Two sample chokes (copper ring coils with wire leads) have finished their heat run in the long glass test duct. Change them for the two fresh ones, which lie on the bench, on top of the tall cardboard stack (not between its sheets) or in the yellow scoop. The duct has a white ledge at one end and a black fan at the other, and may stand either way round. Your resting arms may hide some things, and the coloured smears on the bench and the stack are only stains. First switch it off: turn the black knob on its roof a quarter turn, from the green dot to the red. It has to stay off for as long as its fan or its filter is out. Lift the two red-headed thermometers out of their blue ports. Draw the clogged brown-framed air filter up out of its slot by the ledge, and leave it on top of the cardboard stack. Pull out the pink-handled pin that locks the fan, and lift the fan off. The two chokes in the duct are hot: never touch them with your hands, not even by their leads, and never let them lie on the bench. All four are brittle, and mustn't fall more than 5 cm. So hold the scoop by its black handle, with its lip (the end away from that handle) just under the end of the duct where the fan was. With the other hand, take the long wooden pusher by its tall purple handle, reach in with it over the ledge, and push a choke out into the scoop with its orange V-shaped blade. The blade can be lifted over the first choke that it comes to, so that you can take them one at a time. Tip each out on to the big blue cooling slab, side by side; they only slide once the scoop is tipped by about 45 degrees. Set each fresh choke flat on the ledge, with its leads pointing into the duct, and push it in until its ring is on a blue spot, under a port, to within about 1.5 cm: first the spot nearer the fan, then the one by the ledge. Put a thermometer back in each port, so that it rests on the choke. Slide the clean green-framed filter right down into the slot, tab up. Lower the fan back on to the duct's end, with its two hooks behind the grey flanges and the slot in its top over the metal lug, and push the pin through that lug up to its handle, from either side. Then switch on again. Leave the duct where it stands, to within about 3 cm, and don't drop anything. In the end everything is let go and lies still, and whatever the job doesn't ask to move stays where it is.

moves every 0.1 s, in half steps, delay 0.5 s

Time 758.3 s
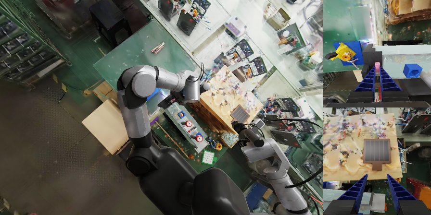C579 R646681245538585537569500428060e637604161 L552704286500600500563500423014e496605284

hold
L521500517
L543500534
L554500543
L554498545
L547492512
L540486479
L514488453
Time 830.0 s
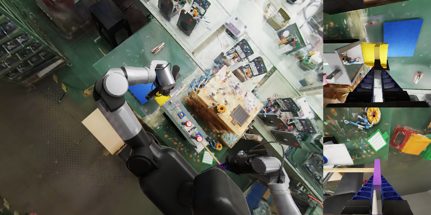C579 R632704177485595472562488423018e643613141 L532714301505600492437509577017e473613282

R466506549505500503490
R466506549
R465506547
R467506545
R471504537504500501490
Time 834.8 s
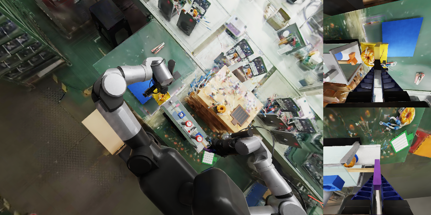C579 R613709201482596478563494423018e641615163 L529715305508599489439514578017e471614281

R533496454501502504490 L488508503502522501490
R539496448504500505490 L488508501504528501490
R535498453 L490506501504522501490
R533498455 L490506501504522501490
R539498448501500502490 L490506501504528501490
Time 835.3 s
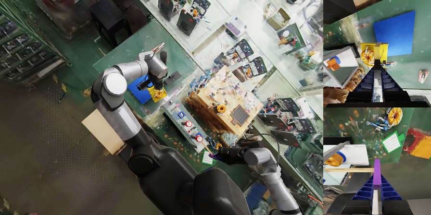C579 R623708190481596480563496423018e643614149 L524717310509599487452516586017e471615281

R535500453 L492504500504522499490
R535500455 L494504500504524499490
R539500448 L492506500504530501490
R535502453 L492506502502522501490
R533502455 L492506502504522501490
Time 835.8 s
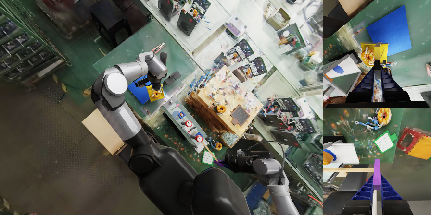C579 R632707179478596482564500423018e643614137 L522718311506599489472513595017e471615282

R541500447 L490506503506528500490
R535502453 L492504500504524499490
R533502455 L494504500502524499490
R541500447 L492506502504528501490
R536500451 L492506502504522501490
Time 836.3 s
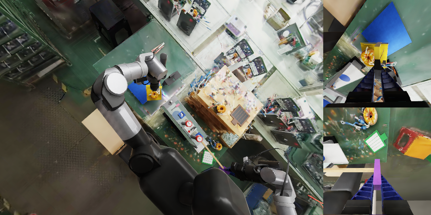C579 R641707167478596482564500423018e641615127 L520719311504599491494510599017e471616281

R535502453 L494506500504524501490
R539502448 L492506500504530501490
R534500451 L492506500504522499490
R533500454 L492506500504522499490
R541500445 L490506501504530501490
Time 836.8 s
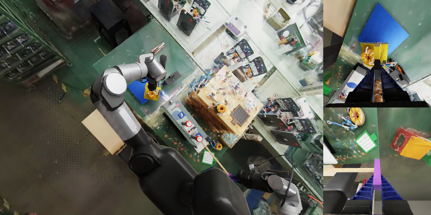C579 R651707155478596482564500423018e639615120 L519721311502600494518506598017e470616281

R534502451 L492504500504524501490
R535502453 L492504502504522501490
R539502446 L492506502504528501490
R533502454 L492506502504522499490
R511518478495504495490 L492506500504526499490
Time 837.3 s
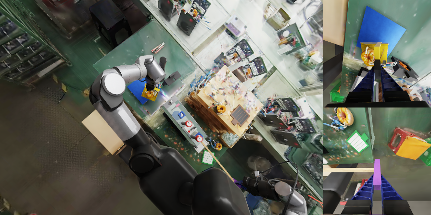C579 R660707144478596482564501423018e638616117 L517722311502600497540502591017e469616281

R498534499492502492490 L489508499506534500490
R492526502493498498490 L484510494512530492490
R494508500 L478510487519524484490
L475510478523512477490
L478510473524504473490
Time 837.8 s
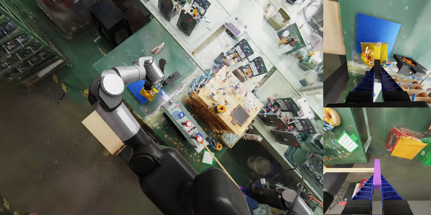C579 R669707133479596482563499422018e638617116 L516723311502600500560499580017e467617279

L478508473524500473490
L478508473524500473490e422552391
L475510470522500473490e435550387
L480510472520500474490
L476508473517500479490
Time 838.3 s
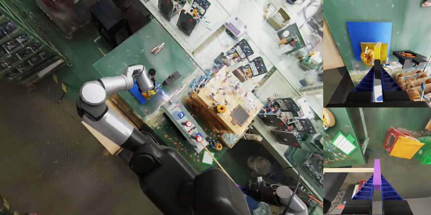C579 R668711134481596478563495423018e639618116 L511725310515598515573478565017e452622269

L474506474516500481490
L475506476516500481490
L472506475516498481490
L477508484508496492490e497496466
L483510492e498504484
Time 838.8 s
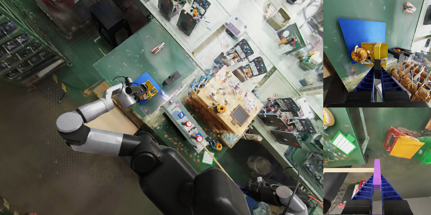C579 R668711134481596478563495423018e639618116 L506726304539585535564448556017e435632243

L511502511
L527500522
L533498528
L533496528
L531496529
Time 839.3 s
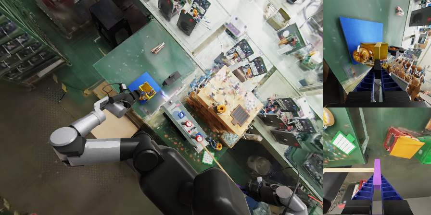C579 R668711134481596478563495423018e639618116 L501726300549575545556433550017e433633230

L531496529
L534490532
L537484535499502502490
L538472541499502504490
L537464544499500504490e516508551
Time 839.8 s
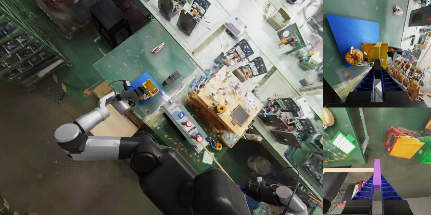C579 R668711134481596478563495423018e639618116 L508726306549575545555434550017e433639234

L522478527e510508528
L520480526501500502490
L520482526497500503490
L525476528
L511490518
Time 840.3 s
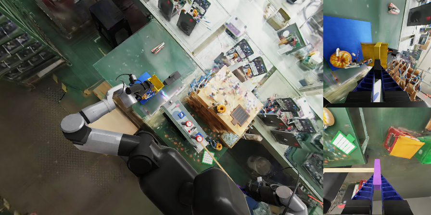C579 R668711134481596478563495423018e639618116 L517721314548576543557435551017e436643244

L508492514499500502490
L508492512
L509490516
L506494513
L505494509501500502490
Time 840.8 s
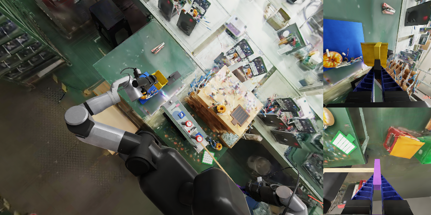C579 R668711134481596478563495423018e639618116 L523716320547577542558437551017e439642253

L504496507
L505496509
L503496510499500502490
L502498508
L502498506
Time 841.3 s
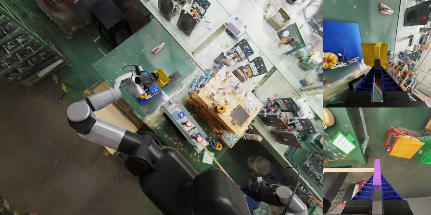C579 R668711134481596478563495423018e639618116 L525714323547578542558437552017e441640257

hold
hold
hold
hold
L494476493492484502490
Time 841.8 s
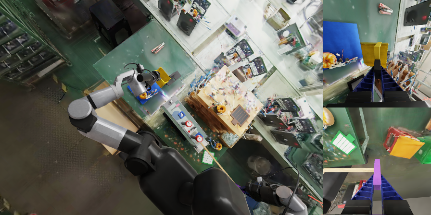C579 R668711134481596478563495423018e639618116 L527712325546579541559438552017e442639259

L492452486484470502490
L497438482484468500490
L497440480482468501490
L495442481482468503490
L495440483482468503490
L497446482482468501490
L496454487484468500490
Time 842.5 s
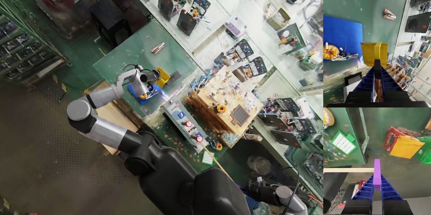C579 R668711134481596478563495423018e639618116 L525706323539583541550444566017e443637260

L495468489484466502490
L497474488482466503490
L499488488482468501490
L499496490482466501490
L499512488480466502490
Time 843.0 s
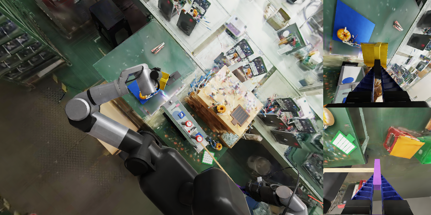C579 R668711134481596478563495423018e639618116 L524693318525590535527459587017e446632264

L501522489480466502490
L501536489480466503490
L501544489480466503490
L501552489480466502490
L501556489480464502490
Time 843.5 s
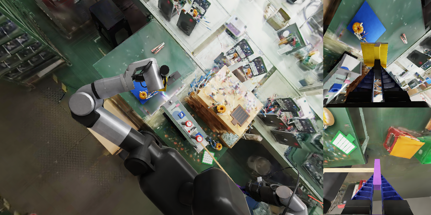C579 R668711133481596478563495423018e639618116 L523689314515596525498475597017e451625269

L499558490478464504490
L499560490478466504490
L500560492480466503490
L500554492482466503490
L496536495488478503490
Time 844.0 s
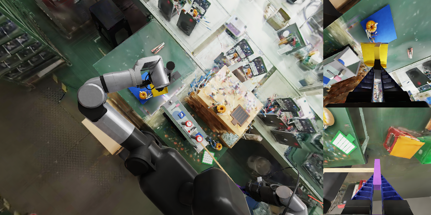C579 R668711133481596478563495423018e639618116 L525698311508599511467492594017e458620274

L503520487494490502490
L511512480496494501490
L514512477496496501490
L506508484
L504506486
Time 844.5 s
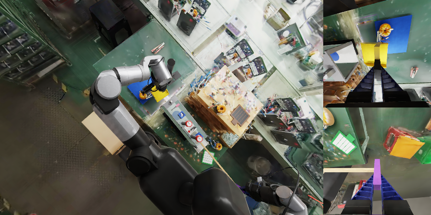C579 R668711133481596478563495423018e639618116 L527712309506600496441507581017e468615280

L504504486
L505502488
L506502490
L506502490
L506500490
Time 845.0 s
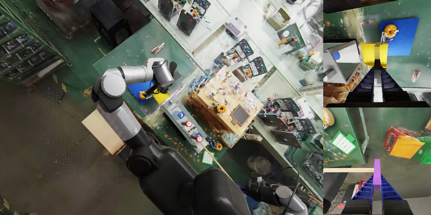C579 R668711133481596478563495423018e639618116 L529714305506600493437509578017e471614281

L506500492
L507500494
L505500496
hold
hold
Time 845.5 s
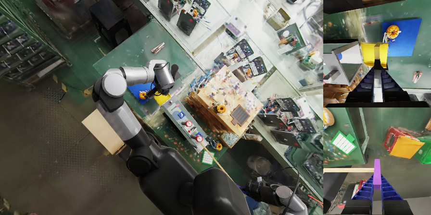C579 R668711133481596478563495423018e639618116 L531714303505600493437509577017e472614281

hold
R489500513
R478500527
R473500537
R472500541
R466498551
R458498559
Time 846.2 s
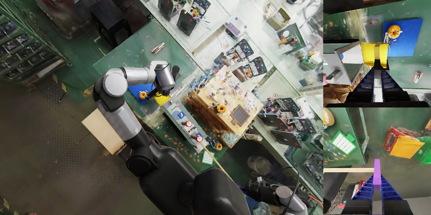C579 R668711134481596478563495422018e639618117 L532714302505600493437509577017e472614281

R456498564
R455498562
R455498562
R457498562
R455498562
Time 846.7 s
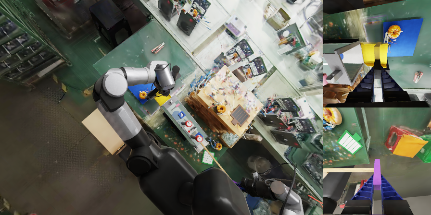C579 R660711142481595477562494422018e639617118 L532714302505600493437509577017e472614281

R455498562
R455498562
R455498562
R455498560
R455498560
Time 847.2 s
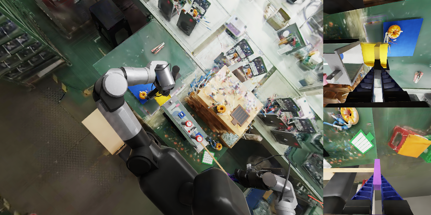C579 R649711156481595477562494422018e641616124 L532714302505600493437509577017e472614281

R455496560501498498490
R455496562e502488558
R453498563
R455498556
R453498557
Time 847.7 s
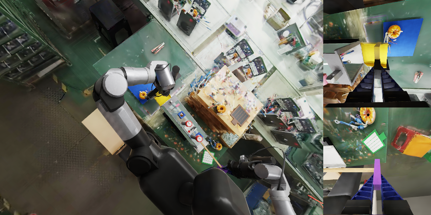C579 R638711170481595477562494422018e643615133 L532714302505600493437509577017e472614281

R453498563
R456498560
R460496557
R463496552
R467498546
